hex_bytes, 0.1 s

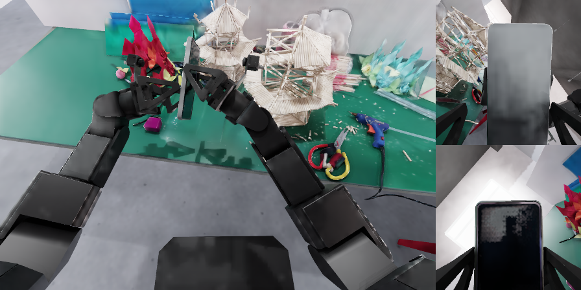R -52 289 344, -80 -28 53, 12 79 60, 78. L -85 320 326, 97 -20 12, -9 -80 -59, 99. Base. Camera 550, 0 87 50, 100 0 0

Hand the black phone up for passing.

800800800800800800A007FF804804800800800000800800800
